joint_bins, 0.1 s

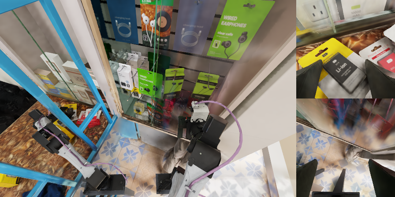R joints -34 46 74 -67 -28 -20, 190 -242 303, 83 2 -56, 1 -100 -1, 87. L joints 53 148 119 -25 76 61, 464 549 67, 86 -48 -20, -50 -85 -14, 73. Camera -82 -61 866, 62 1 -78, -1 -100 -3

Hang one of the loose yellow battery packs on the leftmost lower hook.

128 128 128 128 128 128 255 129 125 126 132 126 123 94
